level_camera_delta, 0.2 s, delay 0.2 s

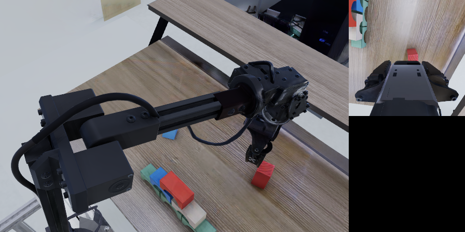R 150 440 273, 2 100 3, 55 -4 83, 55. Camera 589, 0 79 61, 100 0 0

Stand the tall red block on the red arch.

R524529503497493503501
